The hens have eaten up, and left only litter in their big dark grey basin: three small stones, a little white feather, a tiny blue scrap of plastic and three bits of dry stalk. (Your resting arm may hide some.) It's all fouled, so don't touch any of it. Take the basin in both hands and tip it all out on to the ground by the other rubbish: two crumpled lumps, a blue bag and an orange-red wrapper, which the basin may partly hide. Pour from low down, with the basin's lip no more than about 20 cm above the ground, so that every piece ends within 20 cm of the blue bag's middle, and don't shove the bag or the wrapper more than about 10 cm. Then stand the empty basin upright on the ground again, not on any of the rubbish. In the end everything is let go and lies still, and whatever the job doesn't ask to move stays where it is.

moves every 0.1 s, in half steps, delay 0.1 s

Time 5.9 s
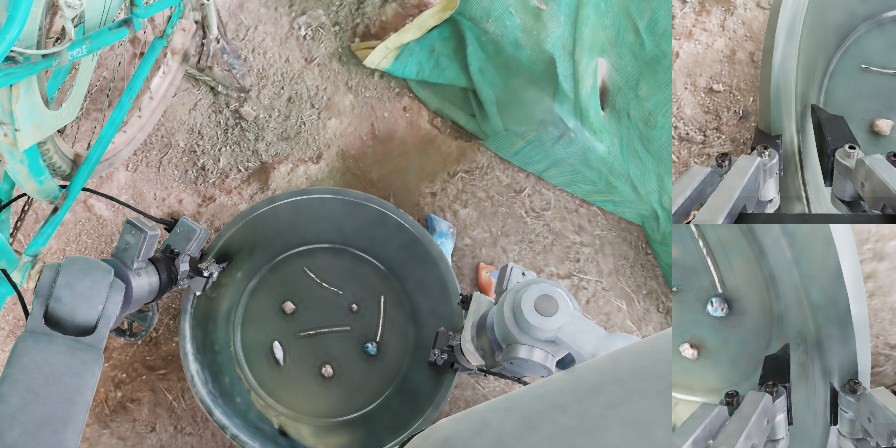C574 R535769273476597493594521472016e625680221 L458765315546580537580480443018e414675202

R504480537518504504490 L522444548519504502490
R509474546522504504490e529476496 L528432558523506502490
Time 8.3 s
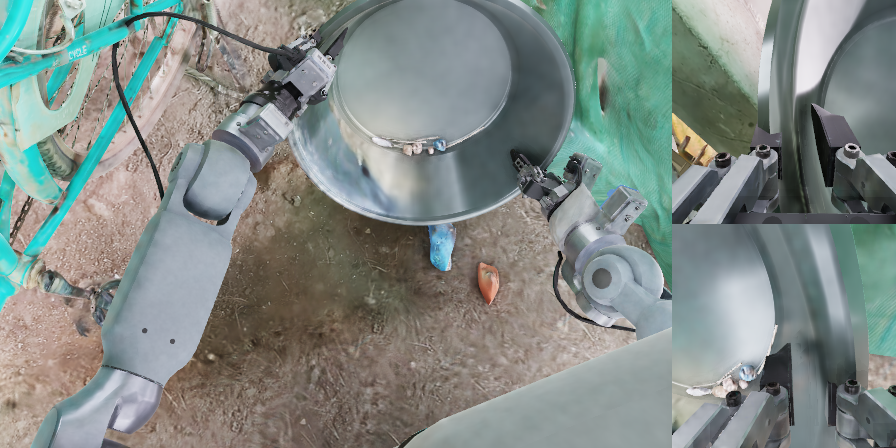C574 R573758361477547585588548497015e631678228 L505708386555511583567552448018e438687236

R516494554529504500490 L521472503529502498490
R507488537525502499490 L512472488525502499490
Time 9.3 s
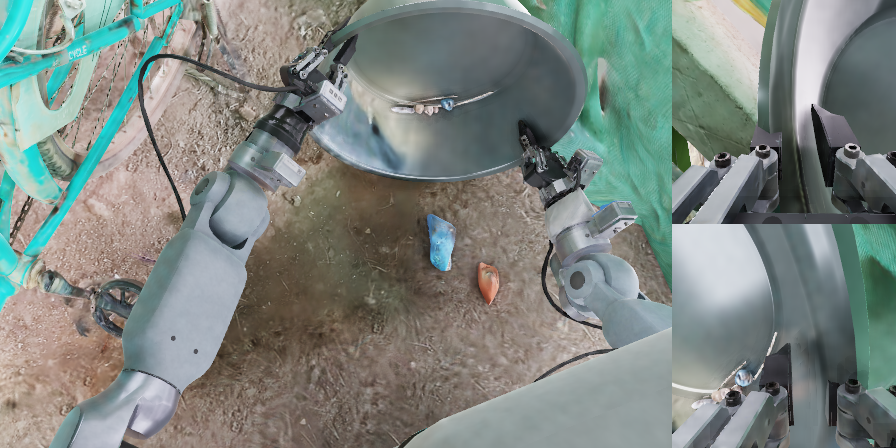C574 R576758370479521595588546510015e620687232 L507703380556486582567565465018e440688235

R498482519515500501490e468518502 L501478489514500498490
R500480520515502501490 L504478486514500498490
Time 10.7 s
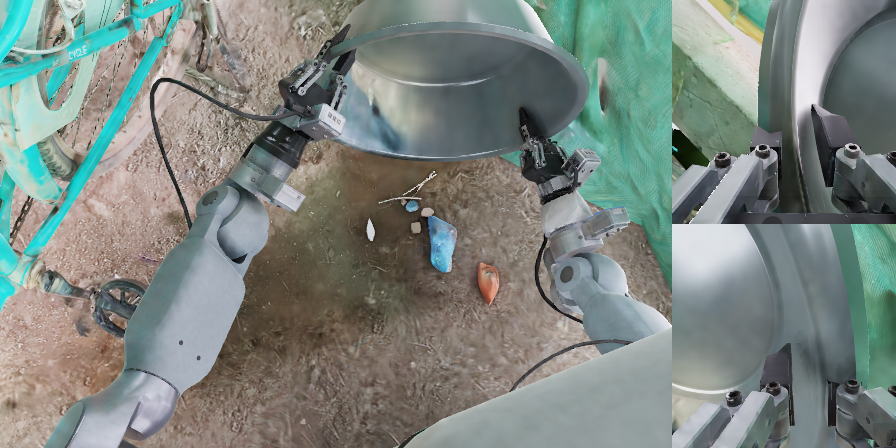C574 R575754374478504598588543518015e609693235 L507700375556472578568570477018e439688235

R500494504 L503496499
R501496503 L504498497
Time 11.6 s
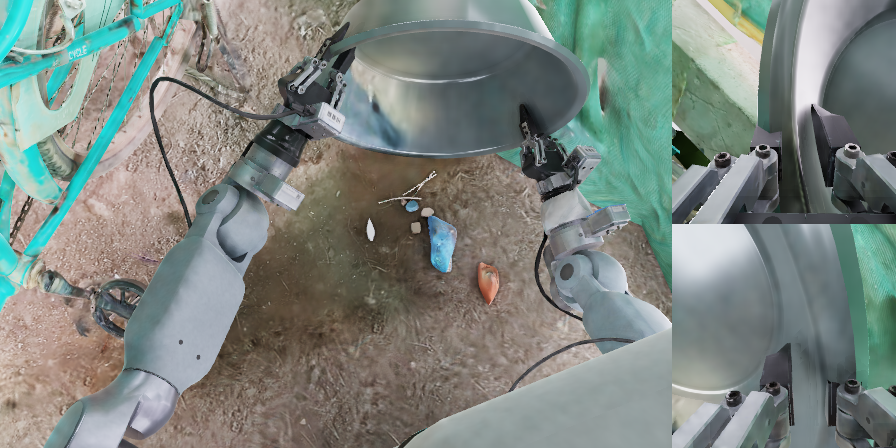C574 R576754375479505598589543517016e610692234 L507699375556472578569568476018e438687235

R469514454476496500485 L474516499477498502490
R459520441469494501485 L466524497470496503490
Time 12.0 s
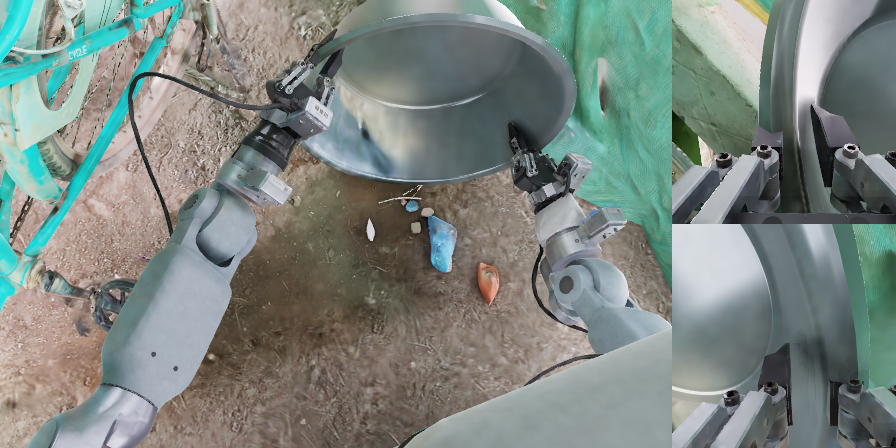C574 R570758367478523595588546510016e615689227 L502704375554487583568564465017e432686230

R451516412463494503490 L457538479464496501490
R451512408464494501490 L457538475464496501490
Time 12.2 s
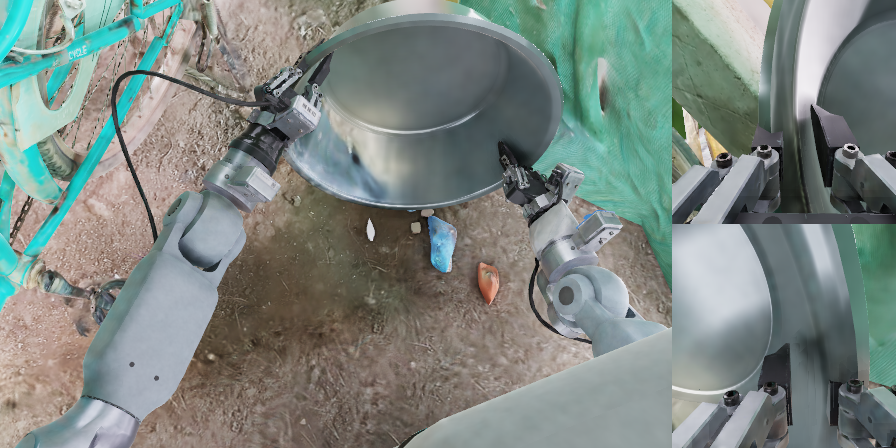C574 R566761359476536590588547505016e618686222 L497708374553499585569559457017e428684227

R450504405462494500490 L453534469462496500490
R449494403462494502490 L453530464462496500490
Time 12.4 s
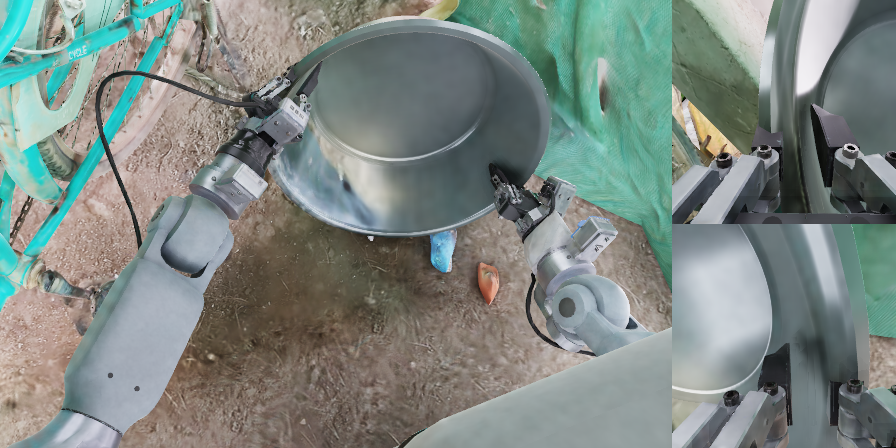C574 R562763350475548584588547499017e621682217 L493712371552511585570552451017e424682223

R450488401464494501490e509472453 L453528458462496500490
R451488397464494501490e504476455 L454530452462496500490
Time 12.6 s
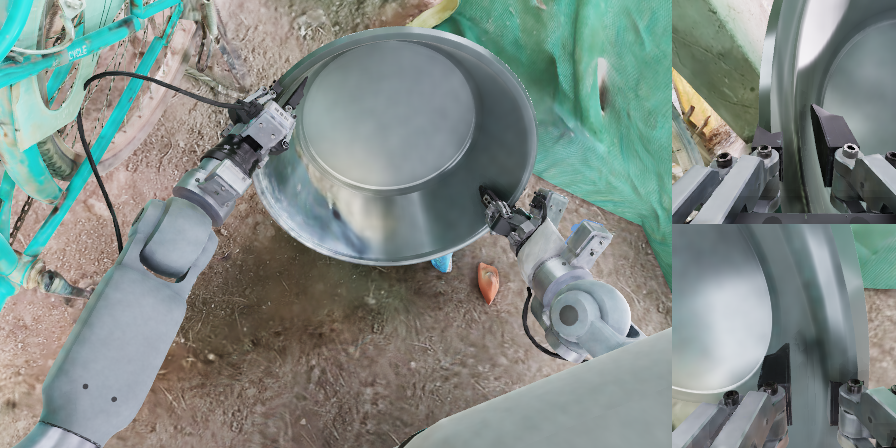C574 R558763341474560576588546494017e623679213 L488716367551523583571544445017e420679220

R452490395464494501490 L455536445465496499490
R456490397464494501490 L455540441465496499490
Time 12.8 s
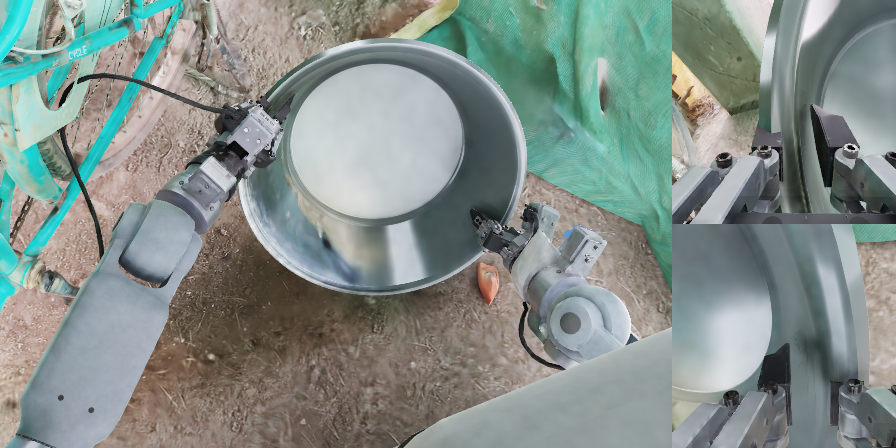C574 R554762331473569567589545489017e623677209 L483720362549534580572536441017e417677217

R454494392464494501490 L453550436463496498490
R454496392465494499490 L453554431463496498490
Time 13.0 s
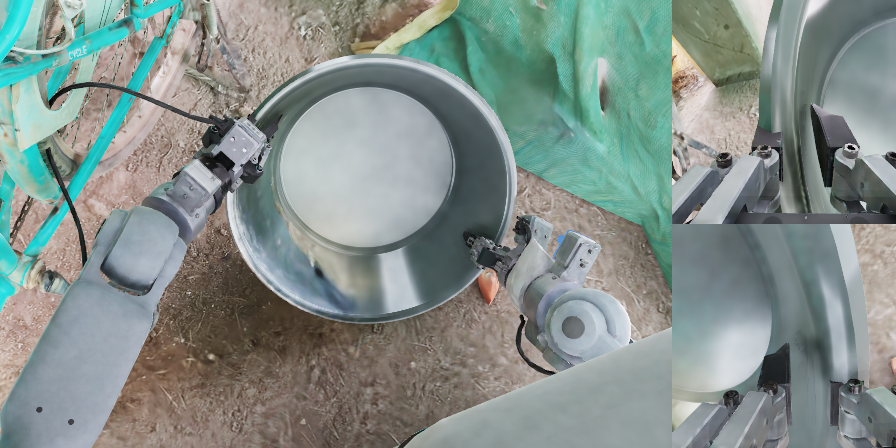C574 R550762321473578557589543484017e623676207 L478725356548543576573528438017e414674214

R453500394465494499490 L453560427463496498490e485484466
R455502395467494500490 L455562423466496497490e488488465
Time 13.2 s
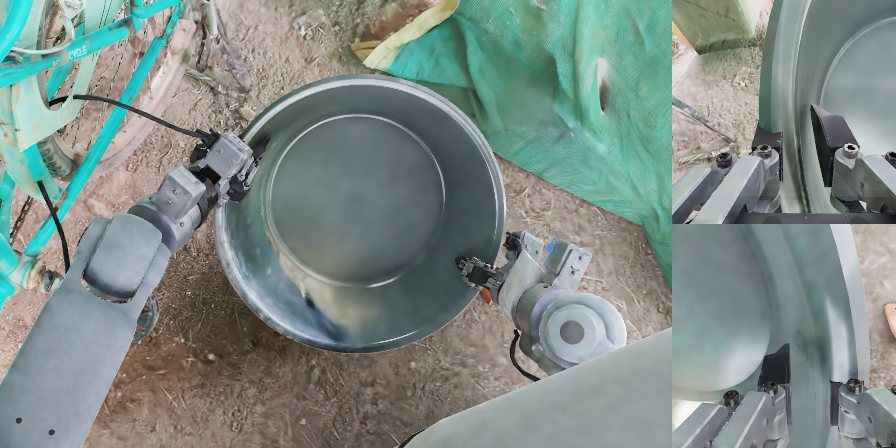C574 R546762310473585546590539480017e622675205 L474730349548552571574519436017e411672211

R459504399467494500490e505500504 L455566421467496495490
R459508401467494500490e511502519 L458568420466496497490
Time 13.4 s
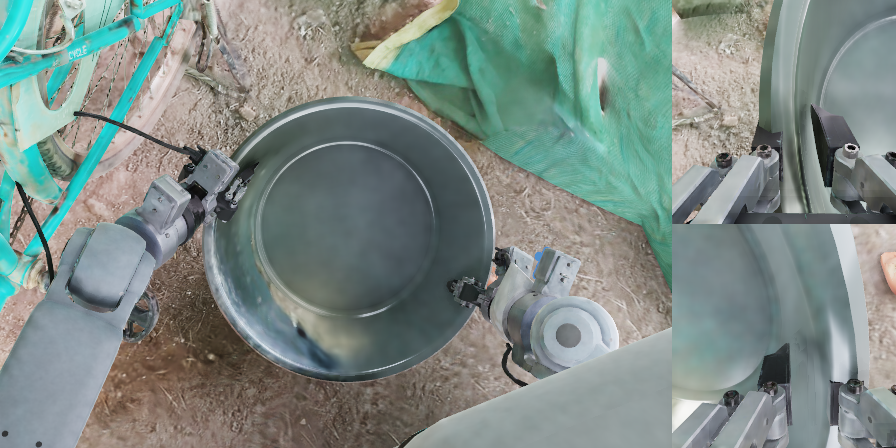C574 R543763300473590535590536477017e620676204 L469737342547560565575511435017e410670208

R461510409470492499490 L460570421466494497490
R462512411470492497490 L461572419469494496490
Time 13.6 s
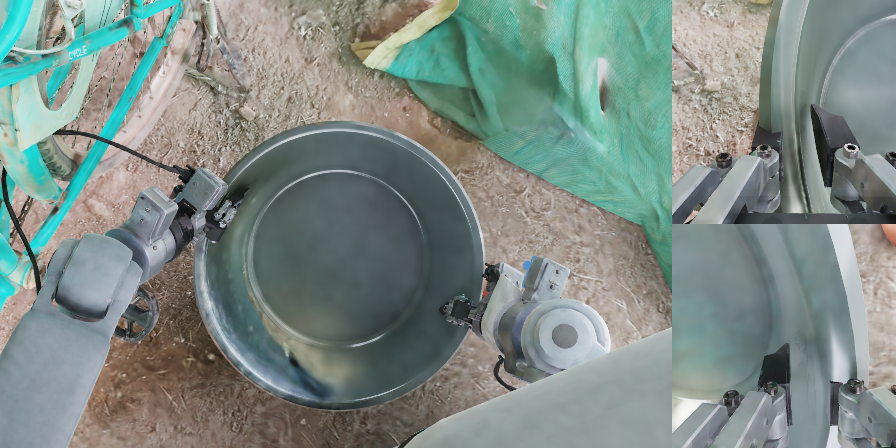C574 R539764289474594522591531474017e620677206 L465745333547568557577501436017e409668205

R464520417472494498490e501514527 L464580421469496494490
R466526422473494501490e510516540 L466584426469496496490
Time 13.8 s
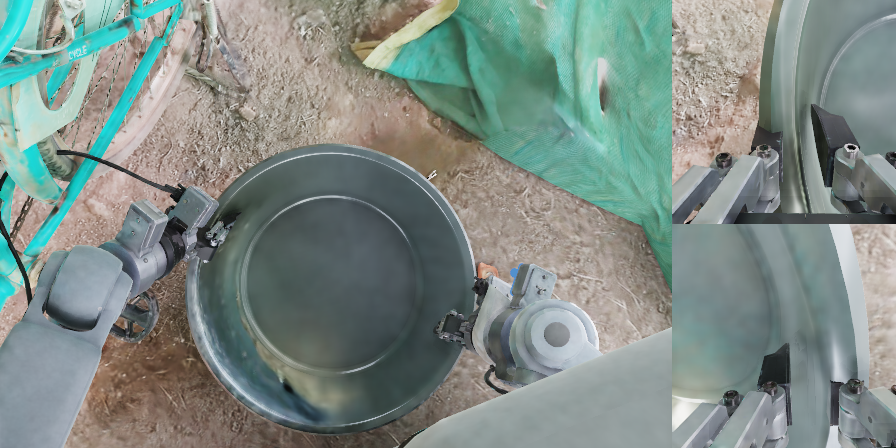C574 R537765283475596514592528472017e620678207 L462750327547571552577495437018e408668204

R474532437476492500490 L474582437473496496490
R479536450479494499490 L481578447478496496490
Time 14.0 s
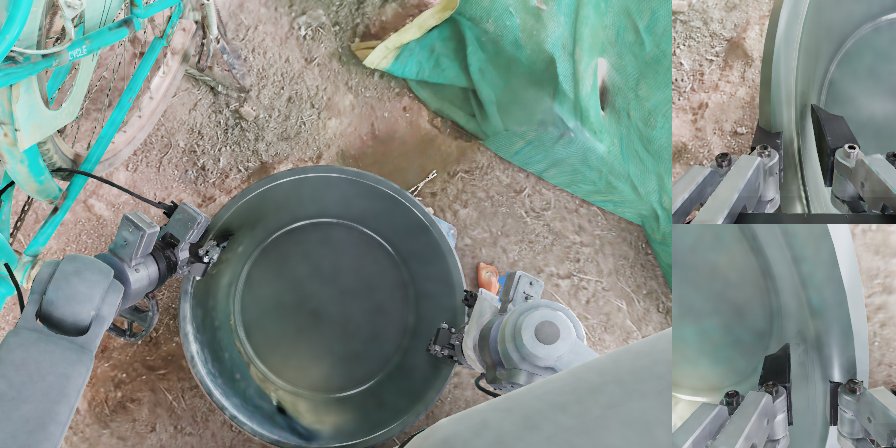C574 R534769276476597503593524472016e620680211 L458760320547576545578487439018e408668203

R485536466485496499490e500516533 L487566463482496496490
R489534473488498501490e510508536 L492554470486498498490
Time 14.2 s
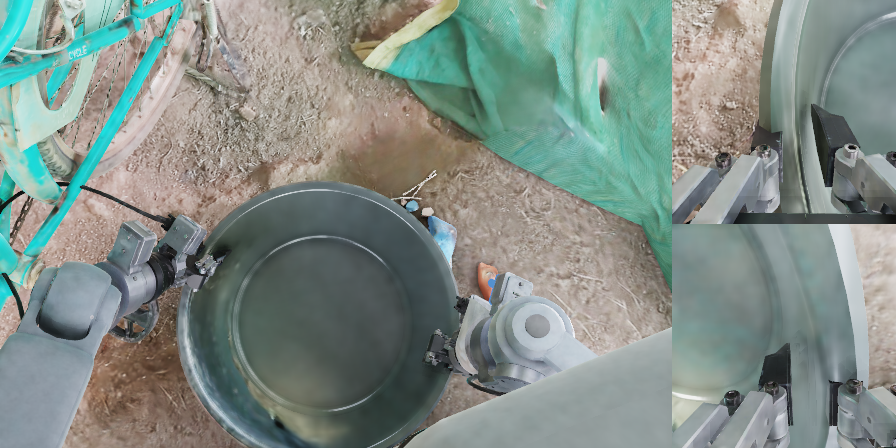C574 R534771274476597499593522471016e619681213 L457765317547577542579484440018e409668204

R491530482493498501490 L498538481492500498490
R493526488 L500530487
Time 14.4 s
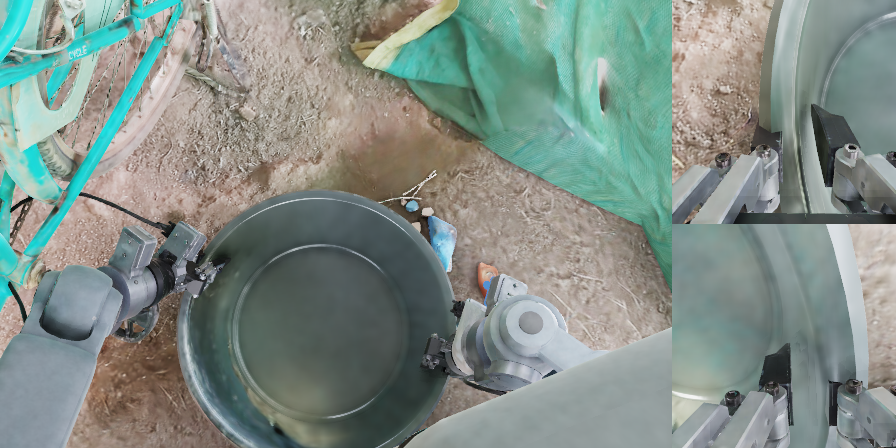C574 R533774272477597496593521471016e621682216 L456770316547578540579482441018e410670205

R494522488 L502524490
R495520487e507500512 L502520490
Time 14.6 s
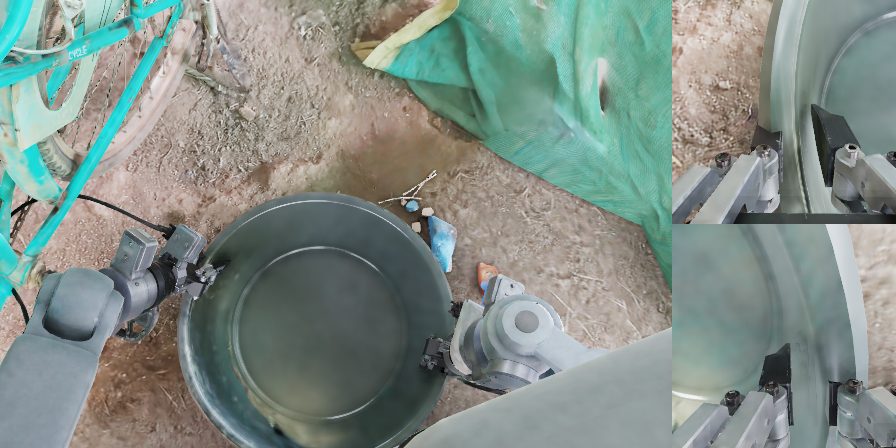C574 R533776272477597496593521471016e620683217 L456772316547578540579482441018e410670205

R493512488e507500512 L502514490
R494506488 L502508490
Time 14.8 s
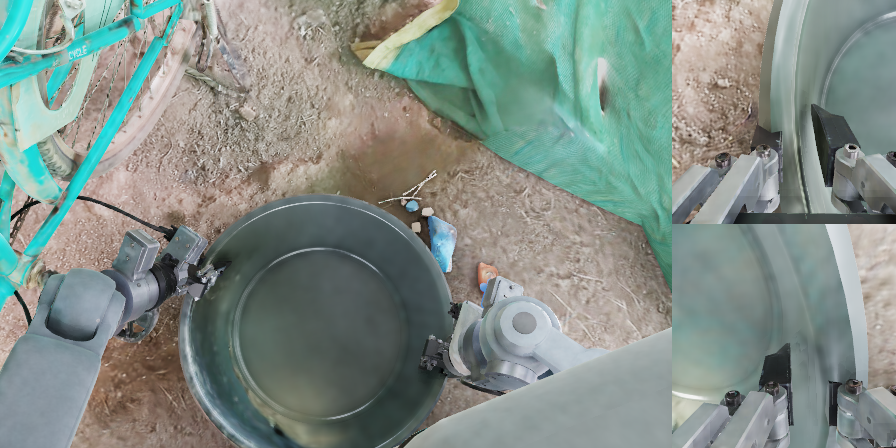C574 R533778272477597496593521471016e621683218 L456773316547578540579482441018e411671206

R494504488 L502504490
R495504487 L503504488
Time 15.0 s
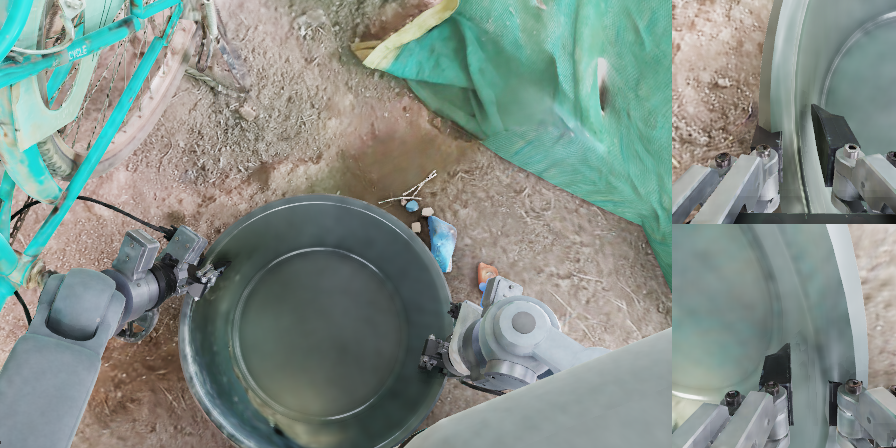C574 R533778272477597496593521471016e621683219 L456773316547578540579482441018e411671206

R495504487 L503504488
R495504487 L502504490
R495504487 L502504490
R495504487 L503504488
R495504487 L503504488
R494504488 L502504490
R495504487 L502504490
R495504487 L503504488
R495504487 L503504488
R495504487499498502531 L502504490496500498529
R495504487499498502531 L502504490496500498529
R498506486498498499526 L502506490496500498524
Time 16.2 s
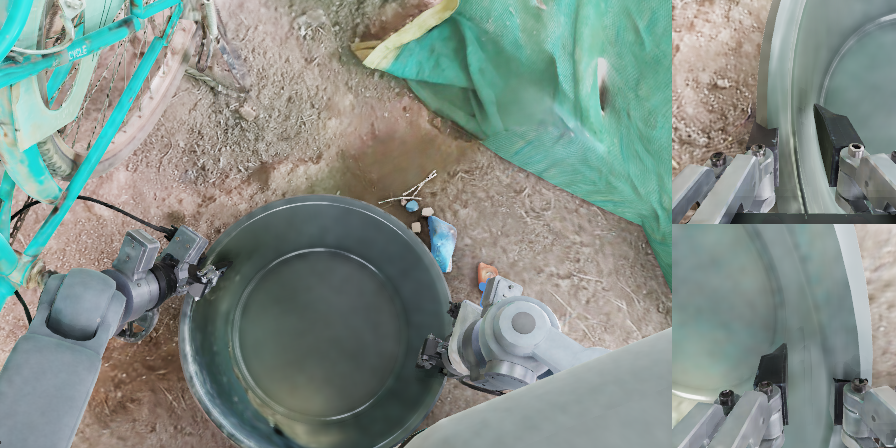C574 R532777273475597497593523471029e621683219 L457773316548578540579482441030e411671206

R507508486497498496508 L488508492497498501507
R507508490 L487506494
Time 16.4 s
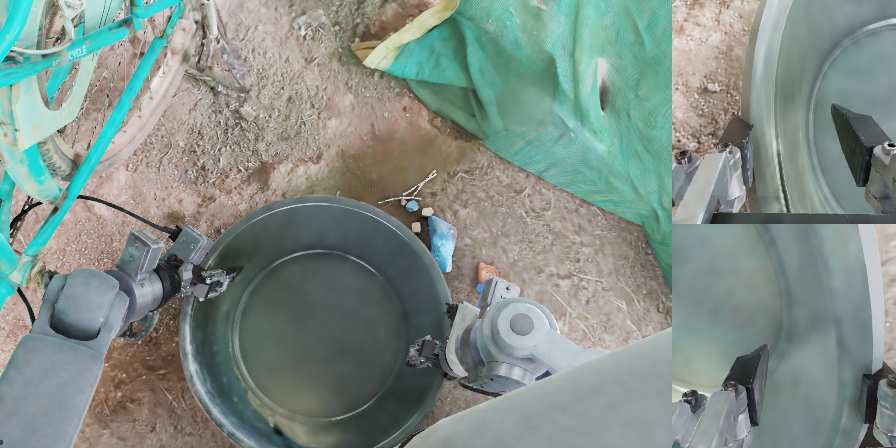C574 R531777272475597496593523471045e621683219 L458773315549578539578481441045e411671206

R506506496 L490504498
R504504497 L494502499
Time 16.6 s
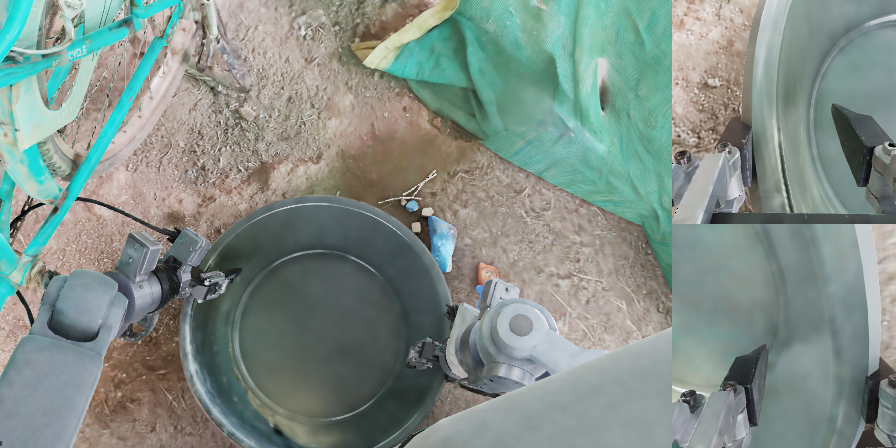C574 R531778271476597496593522472046e621683219 L457774314549578539578481441045e411671206

L496502500
R507482499500500500527 L488484492499500502526
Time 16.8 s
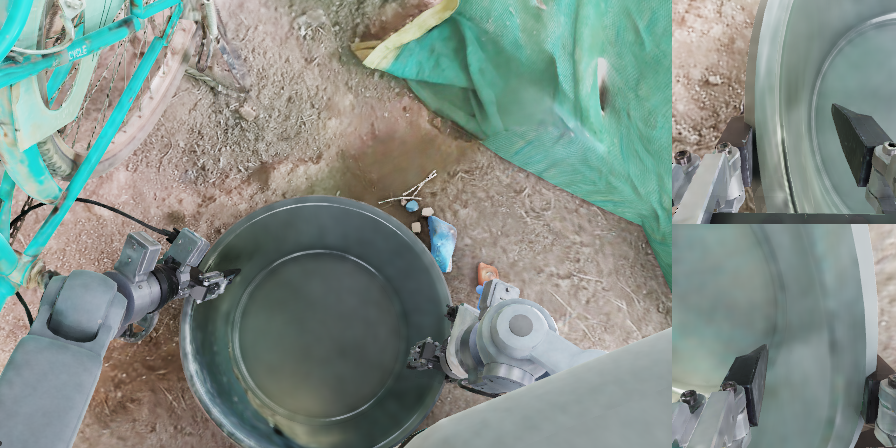C574 R532778271476597495593522472046e621683219 L457774314548578539579481441045e411671206

R513464502500500500527 L480470486499500502526
R517434506500500500518 L470444479500500500518
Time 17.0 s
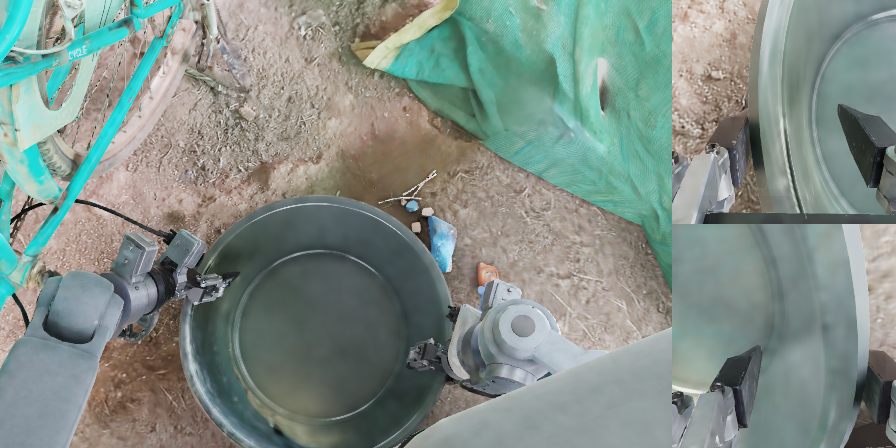C574 R533776271476597495594521472061e622682218 L455772313548579539579481442060e410669204

R520414509 L468430469501500498505
R521406512e541472511 L460422468
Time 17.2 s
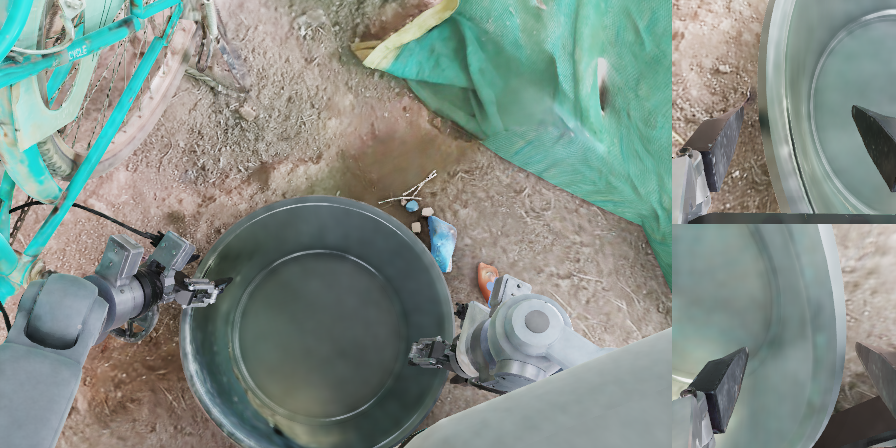C574 R535769271477597494594521472072e625680218 L451767311548579538579480442070e407665201

R521406512e547470518 L465424466
R511442510 L483454481
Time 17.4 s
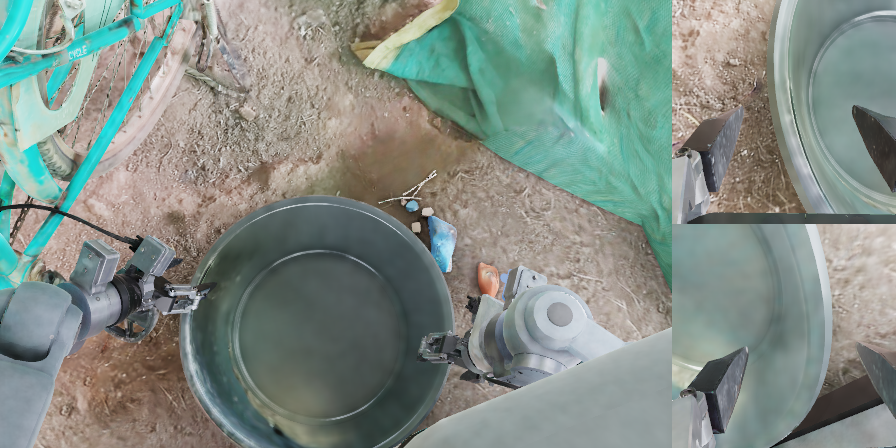C574 R537760271477597494594521472072e628678219 L447759307548579539579480442071e403660197

R499478506 L500484496
L510500498
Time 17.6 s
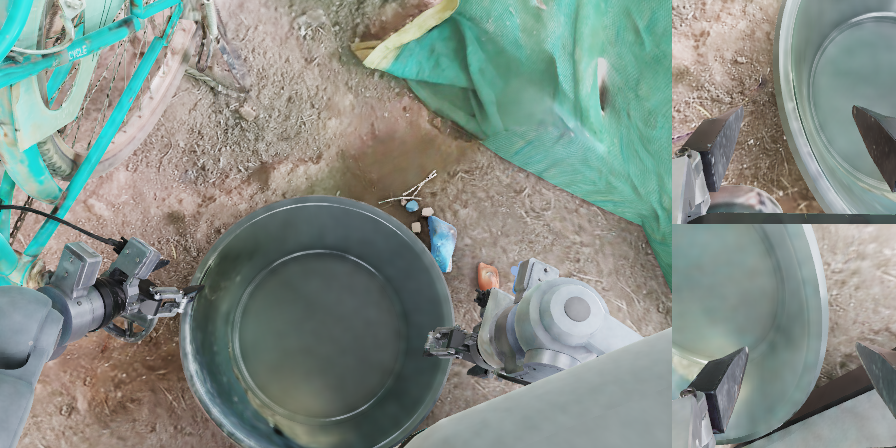C574 R538756272476597495594521472072e630676220 L444755306547579539579481442071e402656194

L507500499
L505500498
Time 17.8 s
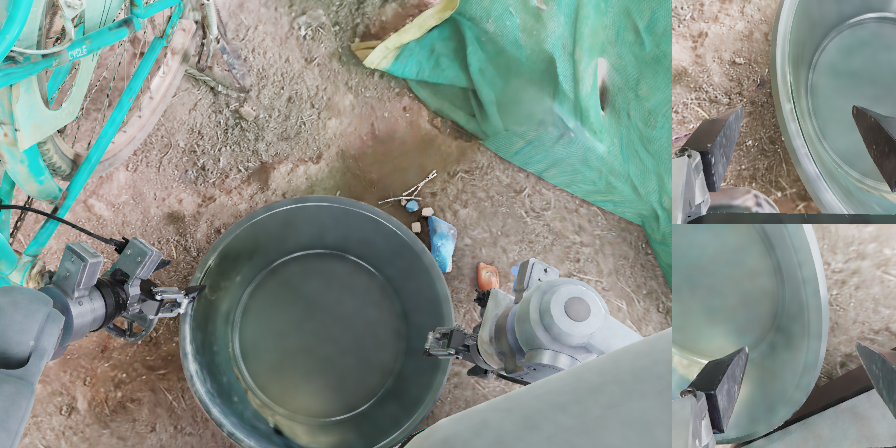C574 R538756272476597495594521472072e630676220 L445755306548579539579481442071e402656194

L505500498
L505500498
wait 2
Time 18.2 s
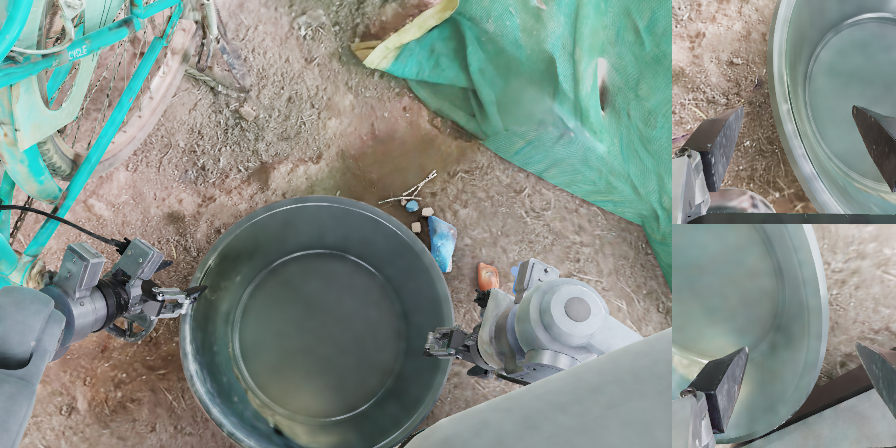C574 R538755272476597495594521472072e631676220 L445755305548579539579481442071e402656194

hold
hold
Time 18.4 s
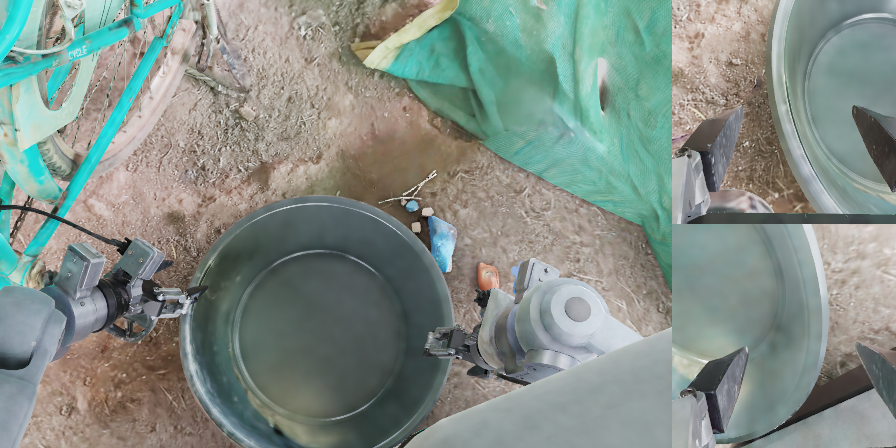C574 R538755272476597495594521472072e631676220 L446755305548579539579481442071e402656194

hold
hold
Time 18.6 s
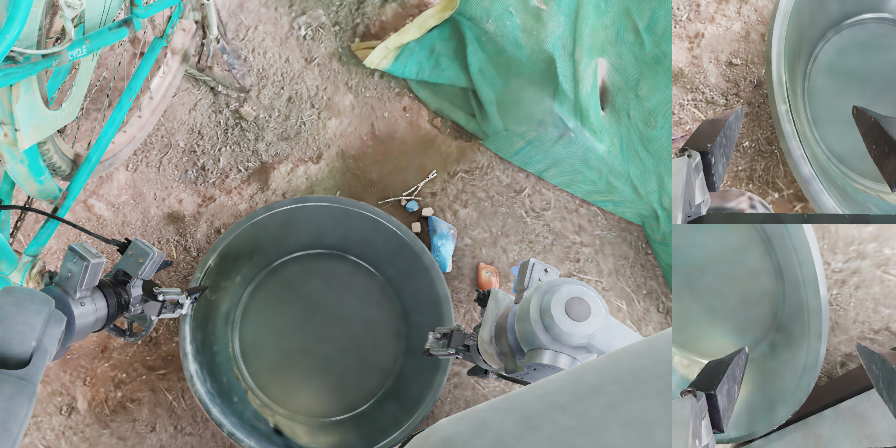C574 R538755272476597495594521472072e631676220 L446755305548579539579481442071e402656194

hold
hold
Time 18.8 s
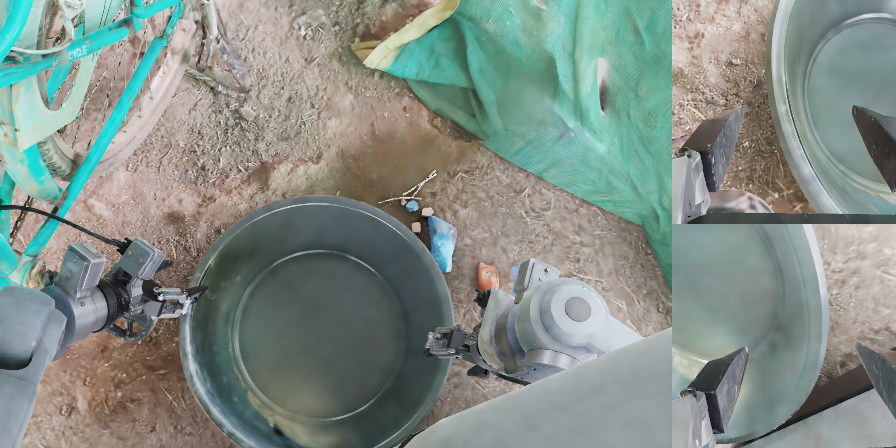C574 R538755272476597495594521472072e631676220 L446755305548579539579481442071e402656194

hold
hold
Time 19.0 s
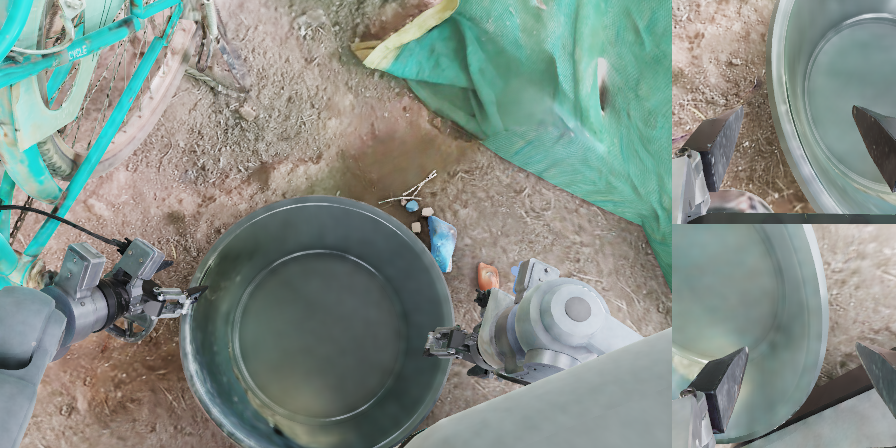C574 R538755272476597495594521472072e631676220 L446755305548579539579481442071e402656194

hold
hold
